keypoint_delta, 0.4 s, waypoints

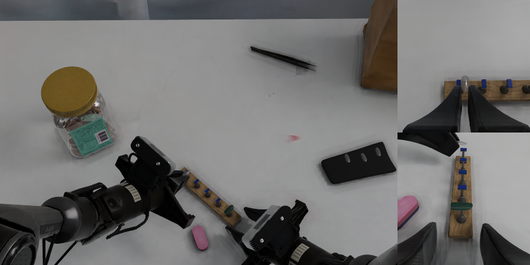R 28 856 296, -63 49 60, 69 1 72, 38. L -77 837 370, 52 67 54, 72 0 -70, 6. Camera 881, -5 87 48, 100 5 0

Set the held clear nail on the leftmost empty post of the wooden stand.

R497511504497496500504496506 L499507504501496505507496499
